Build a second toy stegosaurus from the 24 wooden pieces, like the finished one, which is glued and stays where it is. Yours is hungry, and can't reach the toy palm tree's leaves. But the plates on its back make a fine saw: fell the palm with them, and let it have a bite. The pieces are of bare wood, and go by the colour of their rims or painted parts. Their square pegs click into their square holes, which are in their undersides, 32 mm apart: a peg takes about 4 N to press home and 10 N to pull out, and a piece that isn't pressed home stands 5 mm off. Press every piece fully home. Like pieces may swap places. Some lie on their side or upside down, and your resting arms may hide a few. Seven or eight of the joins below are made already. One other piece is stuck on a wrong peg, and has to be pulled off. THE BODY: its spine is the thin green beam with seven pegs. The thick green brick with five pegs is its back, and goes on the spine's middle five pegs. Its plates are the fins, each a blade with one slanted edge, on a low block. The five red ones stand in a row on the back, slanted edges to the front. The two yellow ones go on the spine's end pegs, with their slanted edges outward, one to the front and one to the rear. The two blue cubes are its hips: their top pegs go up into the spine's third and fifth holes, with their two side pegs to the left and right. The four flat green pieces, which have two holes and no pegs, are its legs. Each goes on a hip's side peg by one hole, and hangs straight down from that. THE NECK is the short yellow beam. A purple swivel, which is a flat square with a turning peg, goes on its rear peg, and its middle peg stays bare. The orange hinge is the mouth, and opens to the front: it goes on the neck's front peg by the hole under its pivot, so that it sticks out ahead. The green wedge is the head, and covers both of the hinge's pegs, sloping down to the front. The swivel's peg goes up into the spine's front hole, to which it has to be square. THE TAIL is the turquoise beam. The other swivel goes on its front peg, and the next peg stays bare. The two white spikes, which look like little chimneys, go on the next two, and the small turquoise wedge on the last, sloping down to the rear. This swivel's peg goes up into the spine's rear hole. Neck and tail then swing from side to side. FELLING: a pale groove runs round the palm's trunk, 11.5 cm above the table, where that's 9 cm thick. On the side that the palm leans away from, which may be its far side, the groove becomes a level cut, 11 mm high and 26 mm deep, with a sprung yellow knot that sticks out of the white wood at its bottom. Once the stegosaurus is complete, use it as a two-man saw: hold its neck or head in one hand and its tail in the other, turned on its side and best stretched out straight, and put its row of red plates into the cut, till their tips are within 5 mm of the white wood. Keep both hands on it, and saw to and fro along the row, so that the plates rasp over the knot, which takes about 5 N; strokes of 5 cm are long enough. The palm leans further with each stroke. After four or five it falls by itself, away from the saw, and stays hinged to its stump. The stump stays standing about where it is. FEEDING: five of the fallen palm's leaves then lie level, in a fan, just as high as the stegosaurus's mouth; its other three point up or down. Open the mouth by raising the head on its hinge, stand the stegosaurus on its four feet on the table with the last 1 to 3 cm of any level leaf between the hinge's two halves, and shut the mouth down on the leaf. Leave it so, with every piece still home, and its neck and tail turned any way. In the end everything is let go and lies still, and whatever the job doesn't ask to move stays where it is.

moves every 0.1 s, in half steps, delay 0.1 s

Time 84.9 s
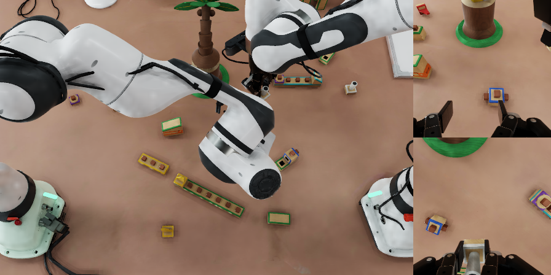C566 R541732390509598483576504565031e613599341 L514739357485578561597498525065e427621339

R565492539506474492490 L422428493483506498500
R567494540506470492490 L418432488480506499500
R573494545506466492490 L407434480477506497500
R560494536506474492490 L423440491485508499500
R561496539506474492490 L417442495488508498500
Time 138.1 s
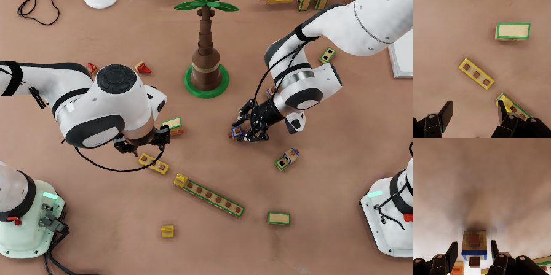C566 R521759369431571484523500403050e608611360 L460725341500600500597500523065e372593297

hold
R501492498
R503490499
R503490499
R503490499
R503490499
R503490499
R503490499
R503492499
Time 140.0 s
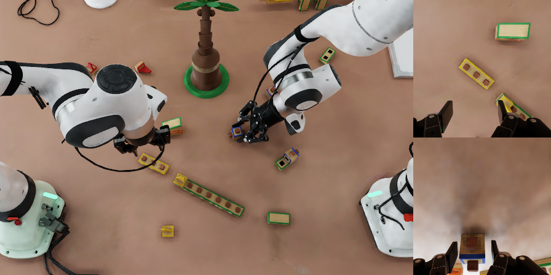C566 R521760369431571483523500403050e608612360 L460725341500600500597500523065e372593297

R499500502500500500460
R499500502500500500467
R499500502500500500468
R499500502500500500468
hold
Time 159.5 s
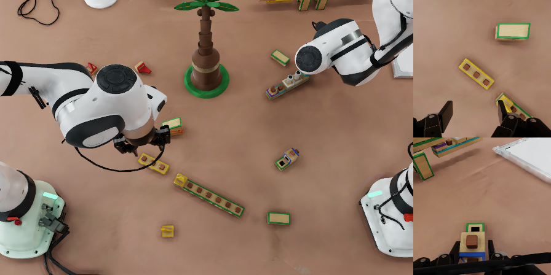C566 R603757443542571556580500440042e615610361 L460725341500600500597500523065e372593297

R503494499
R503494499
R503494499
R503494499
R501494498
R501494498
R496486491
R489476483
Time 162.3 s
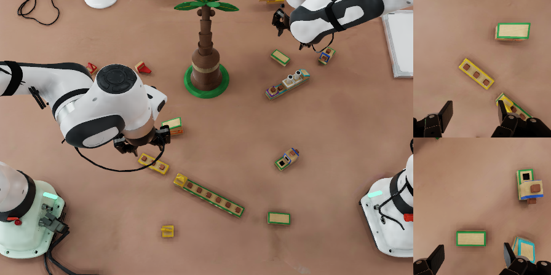C566 R568741443507599510576501435082e619606358 L460725341500600500597500523065e372593297

R473544504486504509500
R477538501489502508500
R478534500489502508500
R480532499489502508500
R479532500489502508500
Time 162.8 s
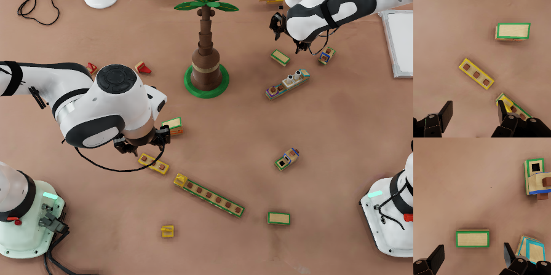C566 R566747444504600505575500434082e619610363 L460725341500600500597500523065e372593297

R479534500489502508500
R479528500492502507500
R480524499493502505500
R479518498494502503500
R479514498495502504500
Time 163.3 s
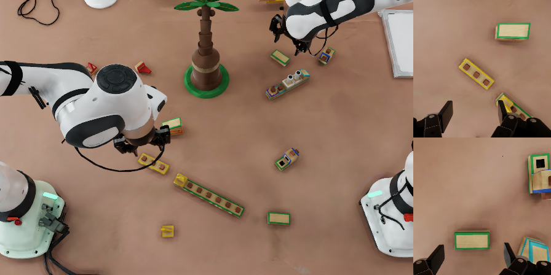C566 R566750444502600502575500434082e619612366 L460725341500600500597500523065e372593297

R479512498495502504500
R480512499495502504500
R485512499
R491510500
R497506501
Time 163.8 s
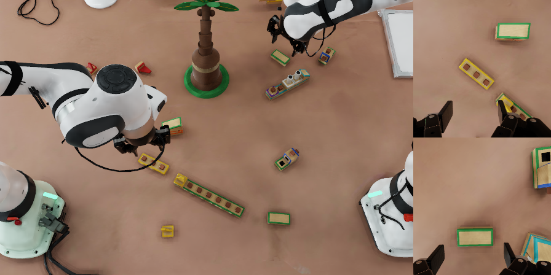C566 R564751444500600501574501433082e619613367 L460725341500600500597500523065e372593297

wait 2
R502496496
R502496496
R502496496
R502496496
R502496496
R504496497
R503496499
R503496499
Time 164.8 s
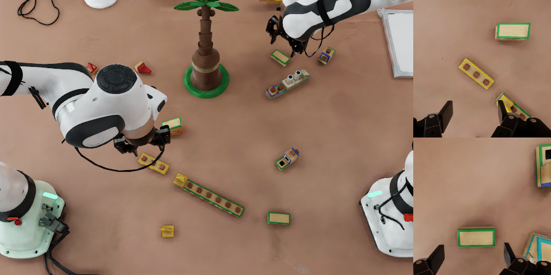C566 R564752444499600500574500433082e619614368 L460725341500600500597500523065e372593297

R503508499
R501518498
R501534498
R501546498
R502554501
R500554504
R498548508
R497538510
R496532512505498498500
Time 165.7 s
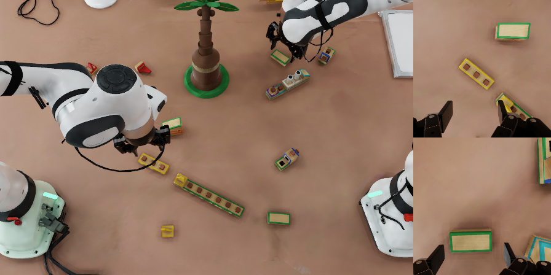C566 R564758442499600497574499432082e619617371 L460725341500600500597500523065e372593297

R495530513506498497500
R495532513506498497500
R496532516506498497500
R496532516507500499500
R498528517507500499500
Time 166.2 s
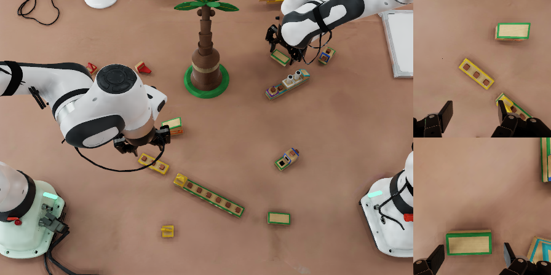C566 R564761442499600497574498433082e618618372 L460725341500600500597500523065e372593297

R498524517507500499500
R497520514506498497500
R497518514506498497500
R497516514506498497500
R498516512
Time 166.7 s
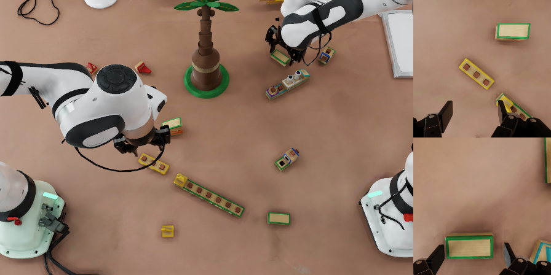C566 R564762443500600498574499433082e618619372 L460725341500600500597500523065e372593297

R498512508
R497508505
hold
hold
R502496501
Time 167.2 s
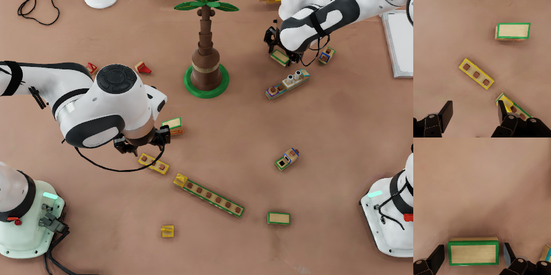C566 R563764444501600500574499433082e616621373 L460725341500600500597500523065e372593297

R503496499
R504496497
R502496496
R502496496
R502496496
R502496496
R502496496
R502496496500500500460
R502496496500500500460
R502496496500500500460
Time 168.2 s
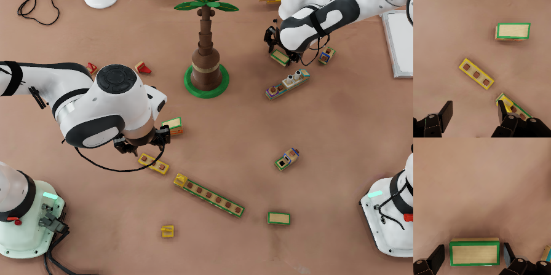C566 R563764444500600500574500433073e616621373 L460725341500600500597500523065e372593297

R502496496500500500460
R502496496500500500460
R502496496500500500460
R502496496
R502496496
R502496496
R502498496
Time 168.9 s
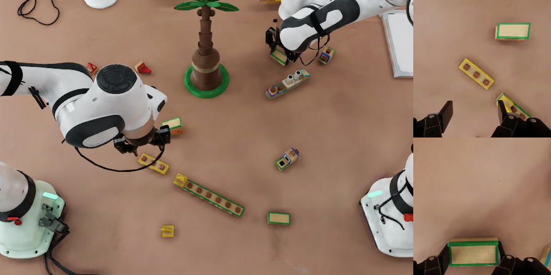C566 R563764444500600500574500433064e616621373 L460725341500600500597500523065e372593297

R502498496
hold
hold
hold
hold
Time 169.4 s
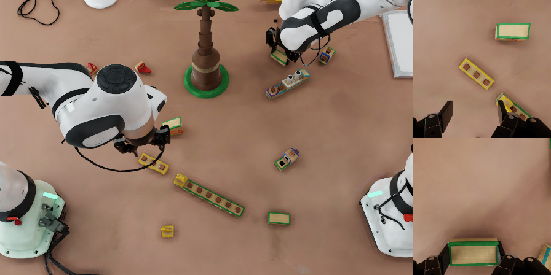C566 R564763444501600500574500433064e617619372 L460725341500600500597500523065e372593297

hold
R500490500
R500476500
R500444500499492502490
R501412498499484502490
R505382496497470501490
R508362493497458501490
R512354490497450501490
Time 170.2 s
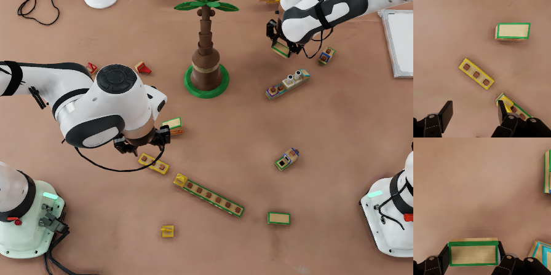C566 R564752445501600501580500439064e619615368 L460725341500600500597500523065e372593297

R515354490496446503490
R518360487496446503490
R522364489496444503490
R528366490496444503490
R531368492495444504490
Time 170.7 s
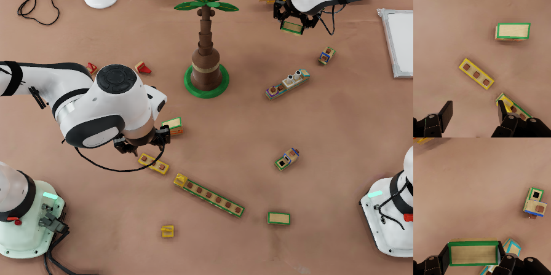C566 R567725445502600502595499468064e624604355 L460725341500600500597500523065e372593297

R541370495495444504490
R547372500495444504490
R563384504495444504490
R576396506496444507490
R582440507496448507490
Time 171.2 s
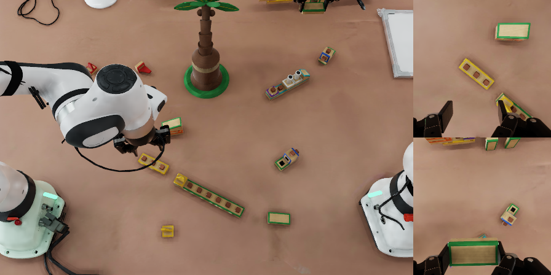C566 R579702444503600502600497502064e627597342 L460725341500600500597500523065e372593297

R584480508496452507490
R574510505496460507490
R558542501496462507490
R546560504498460508490
R535566507500462509490
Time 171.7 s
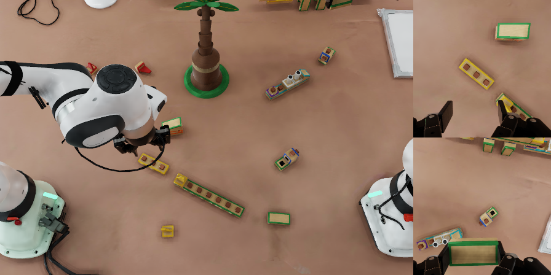C566 R596700445504600500596496529064e630595337 L460725341500600500597500523065e372593297

R528576508500460509490
R523584512500460509490
R517588518501462507490
R511596522501460507490
R509602525499460506490
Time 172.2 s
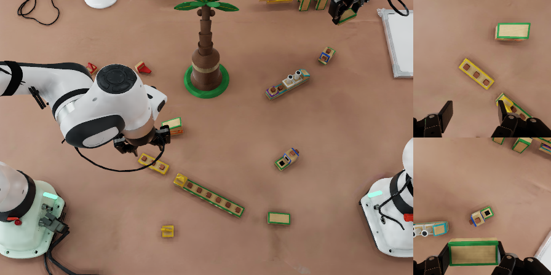C566 R603713443502600500587498549064e631596339 L460725341500600500597500523065e372593297

R507600526500460504490
R507604526500460504490
R502602526500460504490
R500594525500462504490
R498576526500470504490
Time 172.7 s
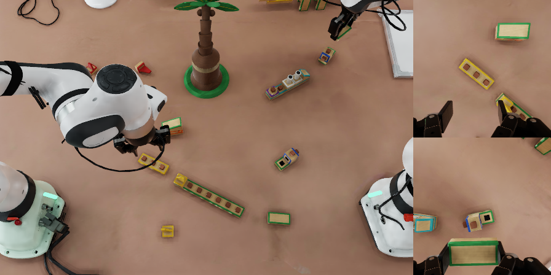C566 R605730443501600500574499567064e633599347 L460725341500600500597500523065e372593297

R498564526503476504490
R497554528503480504490
R496548525503482504490
R495544522501484503490
R495540522501486503490
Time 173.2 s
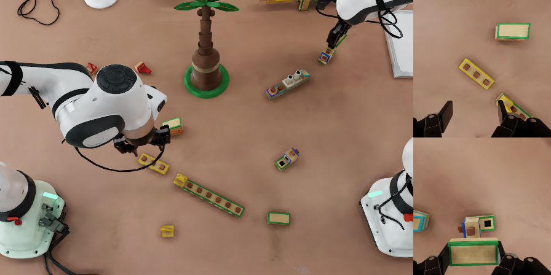C566 R606740443501600500566500575064e634602354 L460725341500600500597500523065e372593297

R495538522501488503490
R494534524503488504490
R494534524503490504490
R494534524503492504490
R493532521501494503490
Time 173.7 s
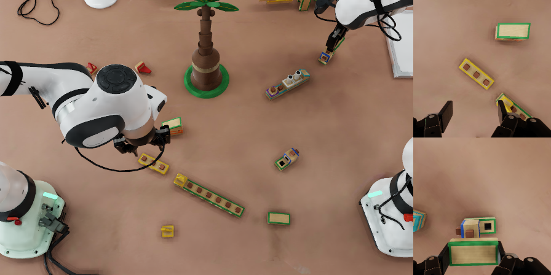C566 R606743443501600500563499578064e635603356 L460725341500600500597500523065e372593297

R493528521501494503490
R493522521501494503490
R492518523503494504490
R492516523503494504490
R492516523501494503490
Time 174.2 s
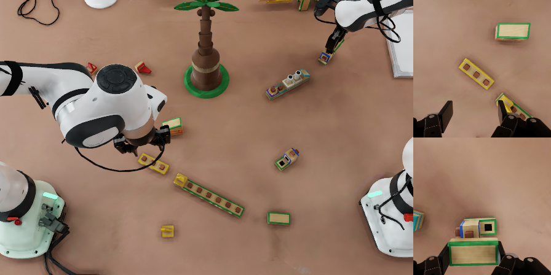C566 R606745443501600500562500578064e635604358 L460725341500600500597500523065e372593297

R494516520
R495512518
R494506515
R495502509
R496498503
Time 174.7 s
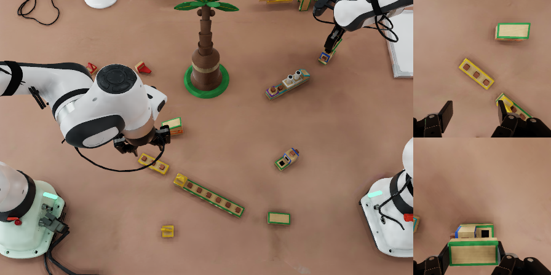C566 R605748446499600500560500580064e635606360 L460725341500600500597500523065e372593297

R499494497
R503494495
R503494495
R505494496
R505494496
R503494495
R503494495
R503494495
R504498493
R504500493
R504502493
R504504493
R504504493
R504504493
R502504492
R502504492
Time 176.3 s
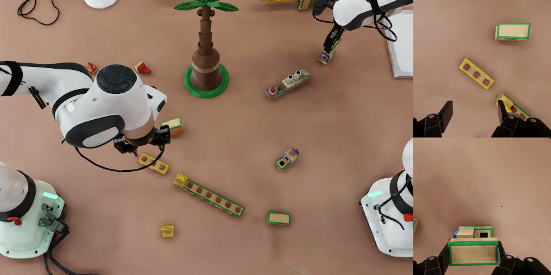C566 R605748446500600500560500580064e635607361 L460725341500600500597500523065e372593297

R501504494
R500502496
hold
hold
hold
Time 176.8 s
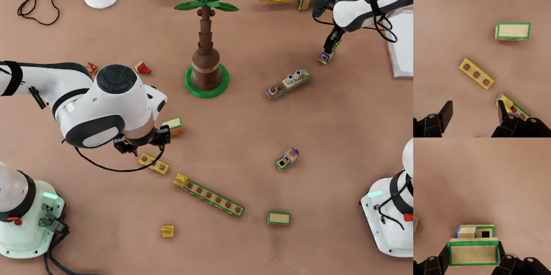C566 R605749445500600499560501580064e635607361 L460725341500600500597500523065e372593297

hold
R499500502
R498500504
R498502504
R498502504
R498504504
R499506502
R499506502
R499508502
R499510502
R496510503
R496512503
R496514503
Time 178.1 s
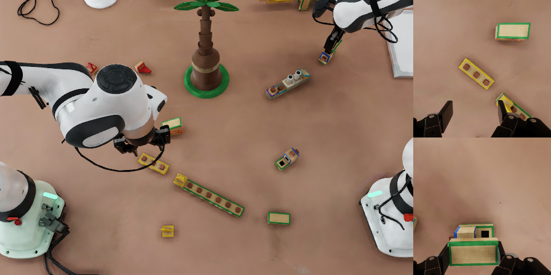C566 R606749445500600500560500580064e635607361 L460725341500600500597500523065e372593297

R496514503
R496514503
R496512503
R495512504
R495510504
R495510504
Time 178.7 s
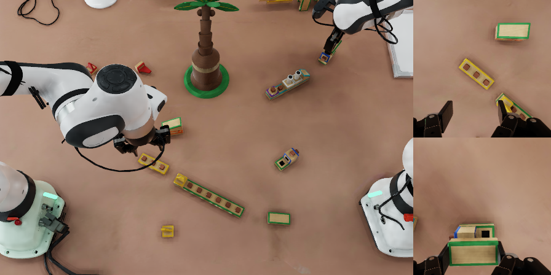C566 R606749445500600500560500580064e635607361 L460725341500600500597500523065e372593297

R497510505
R498510504
R498510504
R498510504
R498510504
R498510504
R498510504
R498510504
R498510504
R499506502
R499502502
R499498502
R499494502
R498494504
R498492504
R498492504
R498492504
R498492504
R498492504
R498492504
R499492502
R498492499
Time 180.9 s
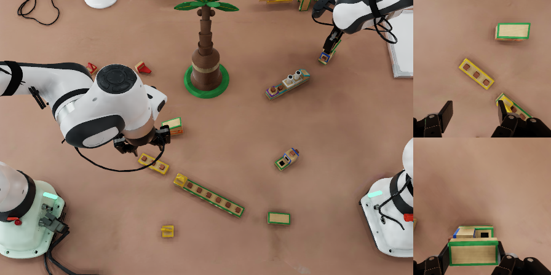C566 R605749446500600501560499580064e635607362 L460725341500600500597500523065e372593297

R500494496
R500494496
R498496495
R497496496
R499496497
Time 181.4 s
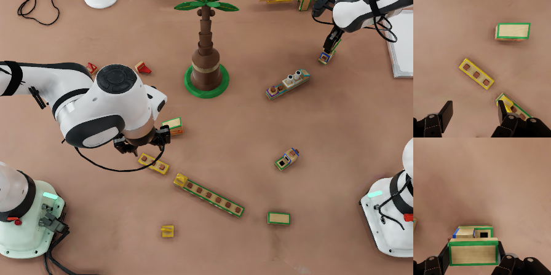C566 R605749446500600500560500580064e635607362 L460725341500600500597500523065e372593297

R501496498
R503496499
R503496499
R503496499
R501498498
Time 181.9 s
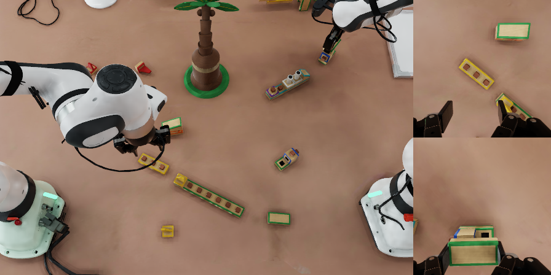C566 R605749446500600500561500579064e635607362 L460725341500600500597500523065e372593297

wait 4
R502498496
R502500496
R502500496
R502502496
R502502496
R502504496
R502506496
R502506496
R502508496
R502510496
R502512496
R502514496
R503514499
R503514499
R502512501
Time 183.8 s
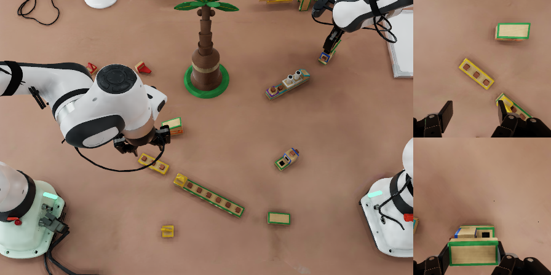C566 R605749445500600499560501580064e635607362 L460725341500600500597500523065e372593297

R502512501
R502512501
R502512501
R502512501
R501512503
R500510504
R500510504
R499510502
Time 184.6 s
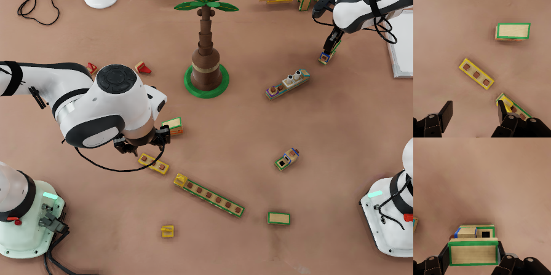C566 R605749446499600500561500580064e635607362 L460725341500600500597500523065e372593297

R499510502
R500508500
hold
hold
hold
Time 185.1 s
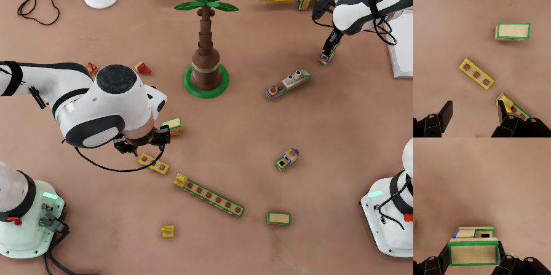C566 R605751446499600500560500580064e635608362 L460725341500600500597500523065e372593297

hold
hold
R501508498
R500518496
R502526492
R501534489496500500490
